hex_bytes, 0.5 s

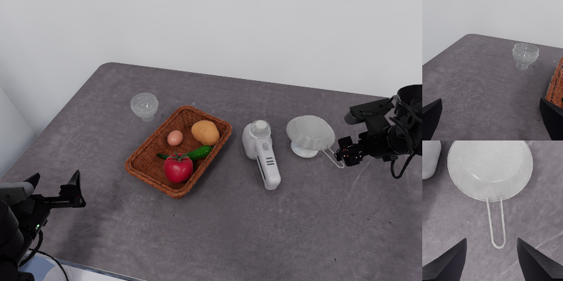R 327 487 397, -13 84 53, 95 -4 30, 47. L -337 487 322, 1 21 98, 100 -9 1, 88. Camera 631, 0 75 66, 100 0 0

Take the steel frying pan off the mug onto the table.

8818648BF87F70A78D7A3800800800800800800000
